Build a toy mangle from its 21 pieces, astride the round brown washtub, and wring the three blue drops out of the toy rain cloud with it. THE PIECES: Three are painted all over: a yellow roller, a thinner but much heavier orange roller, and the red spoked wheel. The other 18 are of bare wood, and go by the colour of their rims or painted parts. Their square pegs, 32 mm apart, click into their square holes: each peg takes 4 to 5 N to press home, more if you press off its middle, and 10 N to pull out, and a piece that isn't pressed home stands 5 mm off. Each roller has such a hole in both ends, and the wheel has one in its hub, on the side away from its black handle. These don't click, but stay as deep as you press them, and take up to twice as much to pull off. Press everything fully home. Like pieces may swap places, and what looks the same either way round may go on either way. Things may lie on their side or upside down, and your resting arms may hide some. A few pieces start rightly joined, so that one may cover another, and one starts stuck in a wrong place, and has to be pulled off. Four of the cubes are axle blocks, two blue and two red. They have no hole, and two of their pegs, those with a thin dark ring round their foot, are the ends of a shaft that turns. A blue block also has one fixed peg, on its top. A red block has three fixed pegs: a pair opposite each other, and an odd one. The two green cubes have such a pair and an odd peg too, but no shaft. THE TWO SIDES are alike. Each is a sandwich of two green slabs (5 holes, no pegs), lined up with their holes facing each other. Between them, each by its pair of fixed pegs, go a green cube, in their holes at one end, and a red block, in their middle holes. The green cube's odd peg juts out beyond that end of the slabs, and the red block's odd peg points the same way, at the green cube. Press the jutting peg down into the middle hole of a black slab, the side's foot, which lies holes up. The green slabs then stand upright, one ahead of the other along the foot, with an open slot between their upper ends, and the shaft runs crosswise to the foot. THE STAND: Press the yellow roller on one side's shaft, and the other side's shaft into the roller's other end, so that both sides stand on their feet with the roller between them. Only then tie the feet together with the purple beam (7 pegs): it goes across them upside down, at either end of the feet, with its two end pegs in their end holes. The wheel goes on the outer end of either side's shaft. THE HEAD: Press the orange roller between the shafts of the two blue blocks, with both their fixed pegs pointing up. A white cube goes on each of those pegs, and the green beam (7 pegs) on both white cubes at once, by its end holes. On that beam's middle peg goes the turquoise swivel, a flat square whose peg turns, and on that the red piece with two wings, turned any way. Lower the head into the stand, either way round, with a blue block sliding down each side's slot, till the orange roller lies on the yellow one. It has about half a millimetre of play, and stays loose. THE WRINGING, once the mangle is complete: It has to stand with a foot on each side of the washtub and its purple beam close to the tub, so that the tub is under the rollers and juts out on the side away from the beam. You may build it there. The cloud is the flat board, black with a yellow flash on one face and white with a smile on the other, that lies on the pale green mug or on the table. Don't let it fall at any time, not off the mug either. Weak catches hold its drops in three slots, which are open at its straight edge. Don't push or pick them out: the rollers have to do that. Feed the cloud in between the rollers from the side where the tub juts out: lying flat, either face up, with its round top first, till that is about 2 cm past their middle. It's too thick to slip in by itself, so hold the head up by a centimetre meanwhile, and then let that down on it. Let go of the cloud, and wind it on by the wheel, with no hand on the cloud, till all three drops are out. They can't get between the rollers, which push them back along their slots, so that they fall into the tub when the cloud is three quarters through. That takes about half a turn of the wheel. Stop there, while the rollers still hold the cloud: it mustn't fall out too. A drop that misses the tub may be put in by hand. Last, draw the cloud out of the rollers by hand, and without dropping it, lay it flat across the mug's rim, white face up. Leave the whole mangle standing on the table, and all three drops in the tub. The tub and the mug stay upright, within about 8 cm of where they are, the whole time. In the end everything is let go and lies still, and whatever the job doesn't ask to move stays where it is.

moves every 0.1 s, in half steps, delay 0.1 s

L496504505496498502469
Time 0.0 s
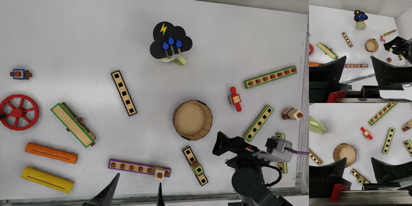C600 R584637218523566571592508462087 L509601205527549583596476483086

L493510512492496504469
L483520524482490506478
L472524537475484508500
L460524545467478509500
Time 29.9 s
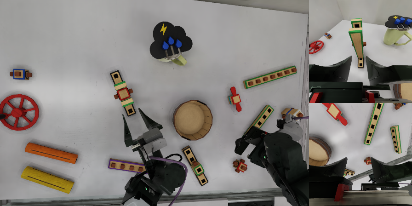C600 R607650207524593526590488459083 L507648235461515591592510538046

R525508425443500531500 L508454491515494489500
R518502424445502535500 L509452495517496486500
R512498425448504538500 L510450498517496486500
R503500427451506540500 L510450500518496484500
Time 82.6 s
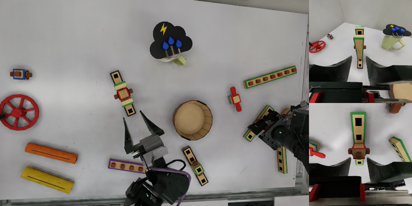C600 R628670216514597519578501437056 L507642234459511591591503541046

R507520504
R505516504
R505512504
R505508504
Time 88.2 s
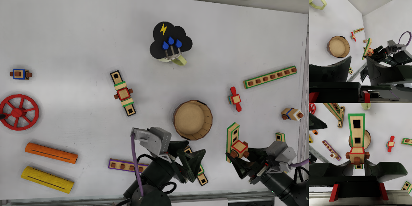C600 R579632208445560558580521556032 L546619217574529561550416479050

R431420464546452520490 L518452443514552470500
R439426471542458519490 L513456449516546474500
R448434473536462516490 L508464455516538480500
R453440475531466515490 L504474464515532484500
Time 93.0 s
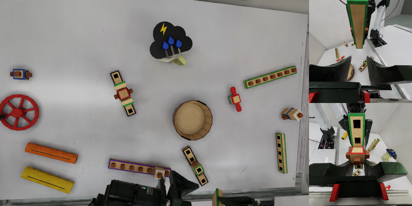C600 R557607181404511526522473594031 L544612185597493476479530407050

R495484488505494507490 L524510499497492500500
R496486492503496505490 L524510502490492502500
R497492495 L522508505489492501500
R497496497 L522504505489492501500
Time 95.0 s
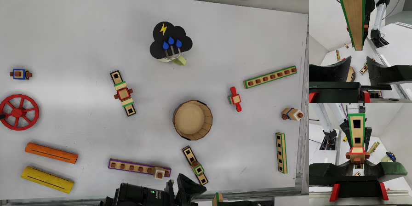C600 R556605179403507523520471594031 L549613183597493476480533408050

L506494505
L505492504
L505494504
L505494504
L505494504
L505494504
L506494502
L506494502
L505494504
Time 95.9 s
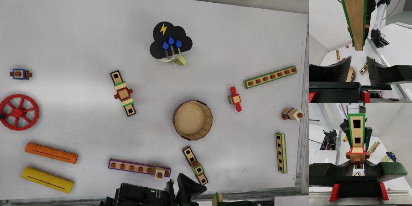C600 R556605179403507523520471594031 L550613184597493477480532407050

L503496503
L503496503
L503496503
L503496503
L503496503
L503496503
L503496503
L502496501
hold
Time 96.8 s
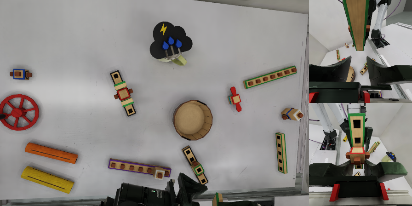C600 R556605179403507523520471594031 L550613184597493477481531407050

hold
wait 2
L505498497
L512498495
L526498490498504499500
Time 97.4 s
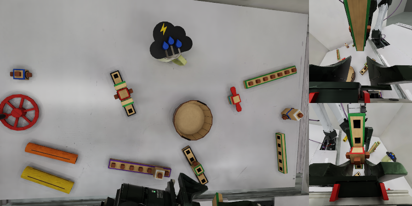C600 R556605179403507523520471594031 L550613184597493478481531407050

L533498491
L529500496
L527506502498500499500
L523510503
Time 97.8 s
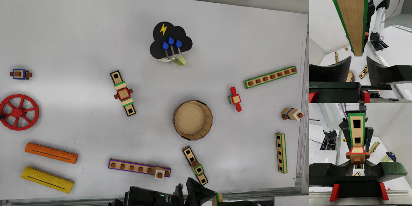C600 R556605179403507523520471594031 L555611181596491475478531407050

L523510503
L523506503
L517504504
L516506505
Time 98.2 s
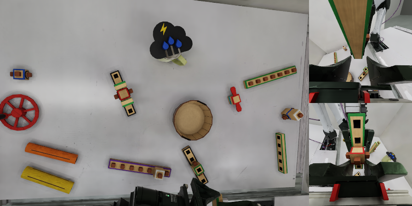C600 R556605179403507523520471594031 L558611180596491475478529407050

L516508505
L516510505
L513510506
L508512506
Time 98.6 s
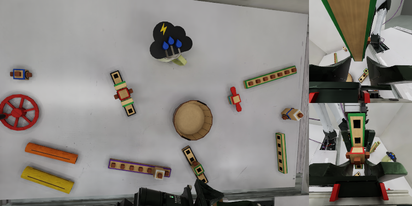C600 R556605179403507523520471594031 L560610180596490475479530407050

L505510507
L503510505
L503508505
L503508505
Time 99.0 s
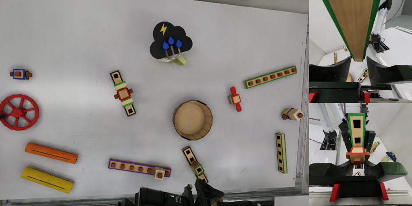C600 R556605179403507523520471594031 L560611180597491476479529407050

L503508505
L503508505
L503508505
L503508505
L502508504
L502504501
hold
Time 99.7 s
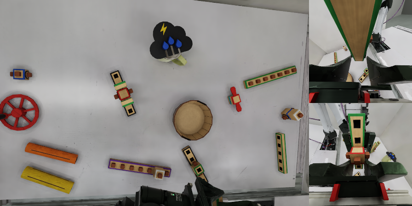C600 R556605179403507523520471594031 L561612181597491476479529407050

hold
hold
L500500500500502500468
L500500500500502500468
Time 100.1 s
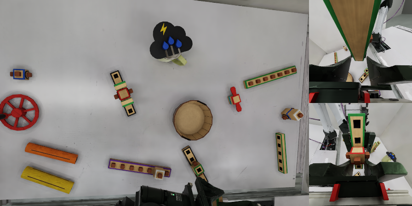C600 R556605179403507523520471594031 L561612181597491476479530407046

L500500500500502500478
L500500500500502500489
L501500498500502500489
L501500498500502500489
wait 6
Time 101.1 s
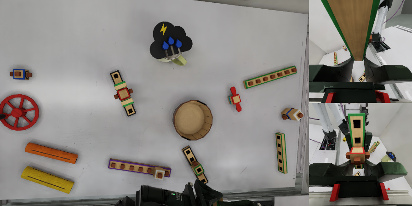C600 R556605180403508523520471594031 L561612181597492475479530407031

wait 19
L498508506499498502490
L495518512499496504490
L488544524494492513490
L482572534489488520490
L484576536489488522490
L473602542484484529490
R501492493 L464622550479480535490
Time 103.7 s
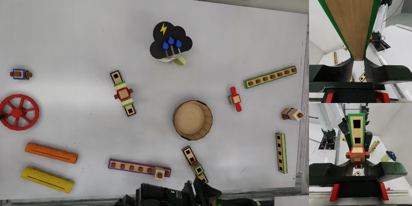C600 R556606180403509524521471594031 L561614182597493475478530407031

R501486493 L453642557474474541490
R500484490 L454636556474474538490
R502478488502496504490 L457628553472474537490
R503470487502496507490 L457620550471474533490
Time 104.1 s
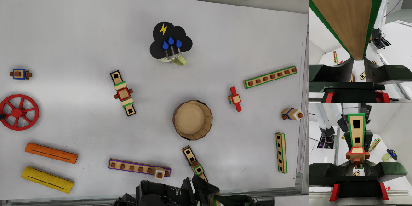C600 R556609181404511525521472594031 L560617183596497474476532408031

R503466484504494508514 L444644555464470541490
R503466484504494508514 L444642555464468541490
R503464484504494508511 L448636551463468539490
R498460483508492509500 L456630529463472539490
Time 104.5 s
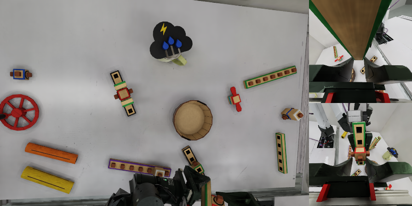C600 R557610182405513527523474594045 L556624188598502478478529407031

R494458482511488509500 L456630526463472539490
R502456481512488510500 L446646528460470542490
R512460482512490507500 L440644526460470542490
R516468493511498506500 L450606508472480531490
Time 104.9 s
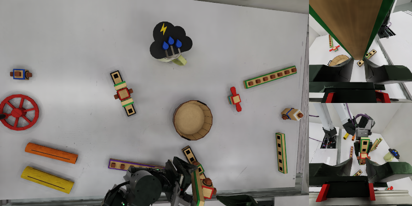C600 R556608179403511522519475595045 L552636192598513486484515402031

R533478501509502502500 L459576493479490522490
R542490509504506498500 L467558486485494516490
R549498509503508497500 L470554486485494516490
R536506506499506494500 L473548486486496514490
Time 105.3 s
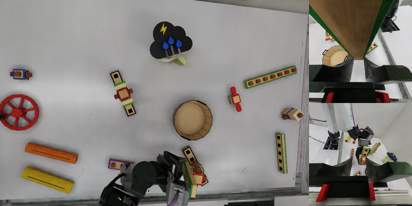C600 R560603176402505520518471594045 L549644194598520490489508401031

R530512504498506493500 L476544485487496513490
R526518506496506492500 L476540485487496510490
R528518510496508492500 L477538487487496510490
R525516510498508493500 L477536487488496508490
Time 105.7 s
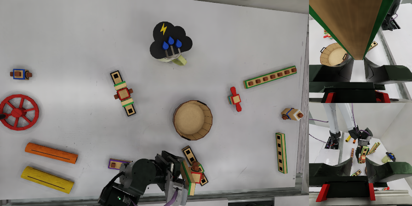C600 R564602175402504519517471594045 L548646194597522491489507401031

R521516512498508493500 L479534485488496508490
R518520520496510492500 L480534484488496508490
R518522525495514491500 L481532485488498508490
R517522527495516491500 L481530485489498507490
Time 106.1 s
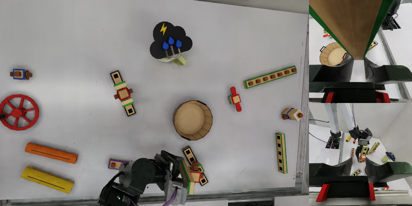C600 R566602175402504519517471594045 L547646194597523491489506401031

R514518524495514491500 L481530485489498507490
R512514520498510493500 L481528485489498507490
R511512522498510493500 L481528485489498507490
R509510520499510494500 L481528485489498507490
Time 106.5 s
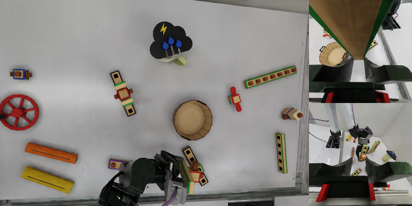C600 R566603175402506519517473595045 L547647194597523491489506401031

R509510520501512493500 L481528485489498507490
R510508519502512494500 L481528485489498507490
R509510520501512493500 L483526486489498507490
R511512522499512494500 L490516490493498505490
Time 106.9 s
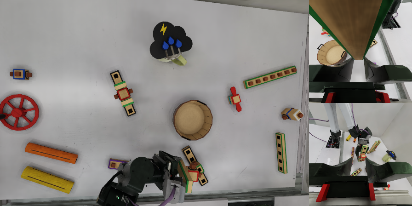C600 R566603175402506519517473595045 L546649193597524491490503401031

R511510522499512494500 L497506495
R511510522501512493500
R509510520501512493500
R509510520501512493500
R511510522499512494500
R512510523499512494500
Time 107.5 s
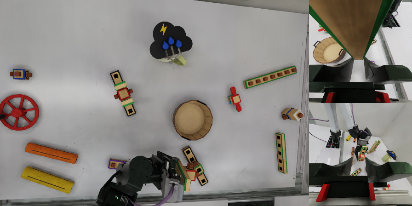C600 R566603175402506519517473595045 L545650192596526491491501400031

R511510522501512493500
R509510520501512493500
R509510520501512493500 L501496498
R511510522501512493500 L501496498
R511510524501512493500 L501496498
R523512542494524492500 L501496498
R533516558488534490500
R550518575482548488500
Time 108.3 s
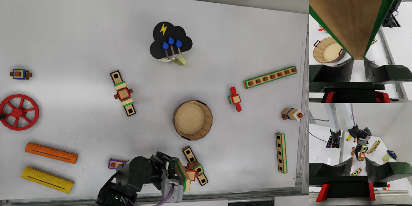C600 R567604175402506520518474595045 L545650192596526492491501400031

R561518583477556487500
R568520584475560487500
R572526582472560487500
R570528573472556487500
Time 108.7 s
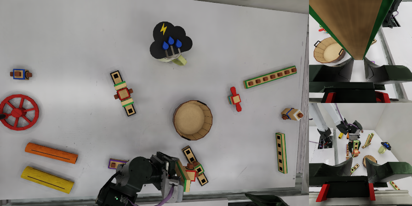C600 R573604184408512538535480591045 L545650192596526492491501400031

R566526562476550488500
R554520547480540489500
R548516539485534490500
R539512532489528491500
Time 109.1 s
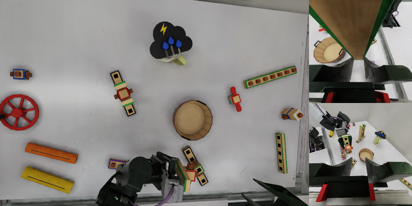C600 R579608191417520552551489586045 L545650192596526492491501400031

R534506525494524492500
R523512519491520492511
R517518514488520493511
R503540505478522492508
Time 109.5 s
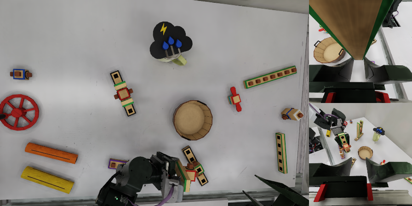C600 R581609192420523555555492583051 L545650192596526492491501400031

R491560495471526492500
R486582486463530488500
R493602484459536484500
R506606487460540483500
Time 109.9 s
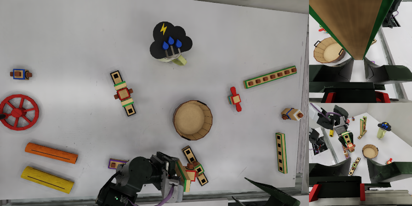C600 R574614188420529553556501583056 L545650192596526492491501400031

R514606486465544479500
R518604484471546479500
R519604477473546476500
R526580493482542478500
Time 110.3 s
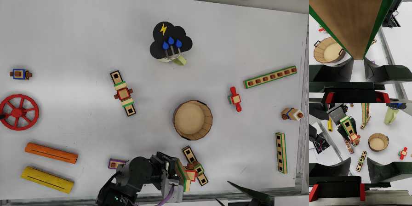C600 R570627180426542553562512577056 L545650192596526492491501400031

R535576495491546477500
R538580492498548477500
R536598478500548474500
R539576490502544478500
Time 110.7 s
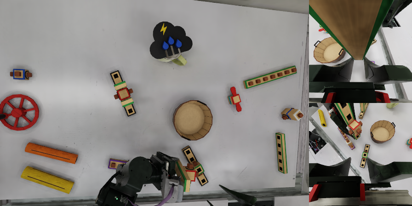C600 R568637173434551556570514570056 L545650192596526492491501400031

R543568507517550486500
R544566516527552489500
R540568512530546488500
R532550537529540493500
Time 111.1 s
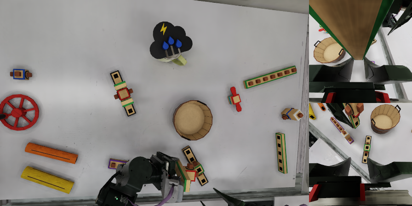C600 R569649166443553562577509563056 L545650192596526492491501400031

R525524562528540500500
R521516569526534503500
R516512560523526503500
R514506553520520501500
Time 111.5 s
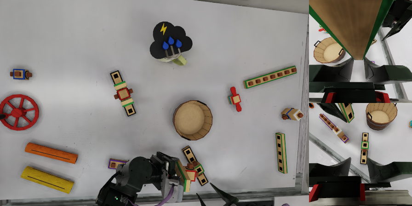C600 R570657168450549571583505556056 L545650192596526492491501400031

R516504547518516497500
R516504544516514493500
R517508540515512491500
R518514535513510487500
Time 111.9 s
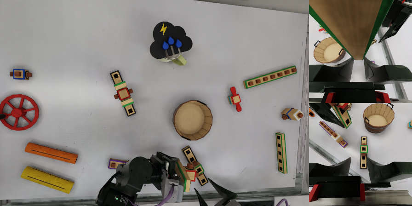C600 R568657172450545574585507553056 L545650192596526492491501400031

R519516531510510488500
R518514528510508488500
R521512525510508488500
R523510522509508486500
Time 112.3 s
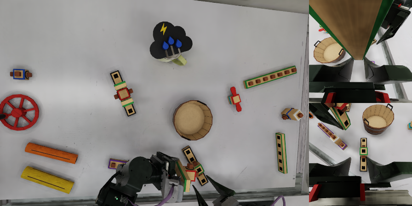C600 R567659174451544575585507552056 L545650192596526492491501400031

R525510520509508486500
R528510520509508486500
R528510520509508486500
R528512520507510485500
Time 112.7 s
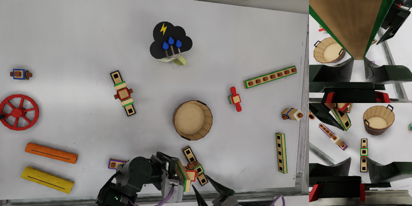C600 R567658175450543575585507552056 L545650192596526492491501400031

R529512518508510484500
R529512518508510484500
R529510518507510485500
R529510518509510486500
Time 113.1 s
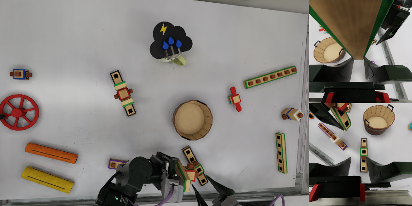C600 R567659175450543575585507552056 L545650192596526492491501400031

R529510518507510485500
R528510520509510486500
R528510520507510485500
R529510518507510485500
R529510518507510485500
R529510518507510485500
R529510518507510485500
R529510518507510485500
R529510518507510485500
R527510517507508485500
R524510515506508487500
R521510509505506488500
R516510505505504491500
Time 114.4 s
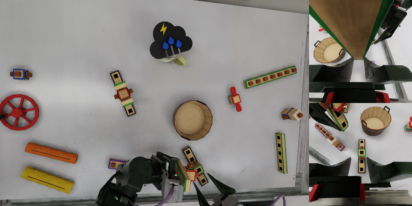C600 R568659176453543577586504551056 L545650192596526492491501400031

R516508505504504493500
R515508504504504493500
R512506505502504494500
R512504505502504494500
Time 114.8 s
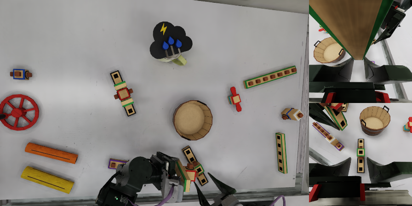C600 R569659177454543577586502550056 L545650192596526492491501400031

R510506503501504496500
R510506503501504496500
R510506503501504496500
R510504503501504496500
R510504503501504496500
R510506503501504496500
R509504502
R507504504
R509504502
R509504502
R507504504
R507504504
R507504504
R506504502
R506504502
R506504502
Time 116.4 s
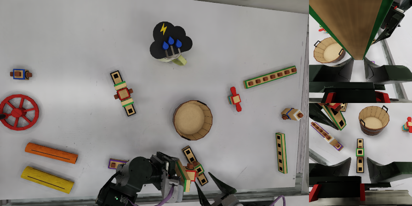C600 R569660177455543578587501550056 L545650192596526492491501400031

R506502502
R506502502
R504502501
R504502501
R504502501
R504502501
R504502501
R504502501
R504502501
R504502501
hold
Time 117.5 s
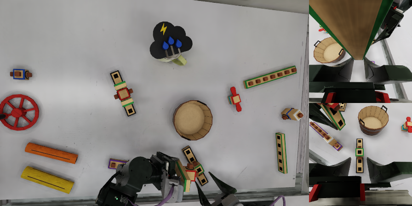C600 R570660177455543578587501549056 L545650192596526492491501400031

hold
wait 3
R496504505
R494510511
R489518520
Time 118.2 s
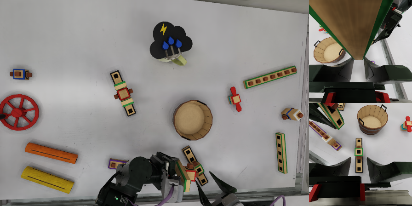C600 R571660177457544579588499548056 L545650192596526492491501400031

R482518522
R474512520504494508500
R465502515503492513500
R463494511504492514500
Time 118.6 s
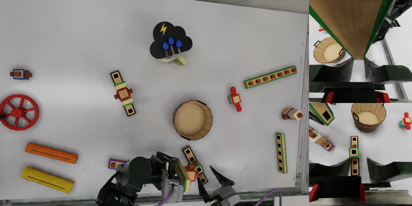C600 R573666181462546580589495545056 L545650192596526492491501400031

R463490511503492515500
R464490509503492513500
R467494512501492511500
R471494507501492511500
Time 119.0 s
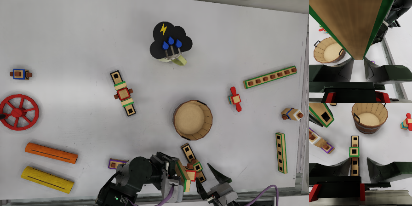C600 R571667183461545580589496545056 L545650192596526492491501400031

R469492506501492511500
R472492503500492510500
R473492501501492508500
R474492500501492508500
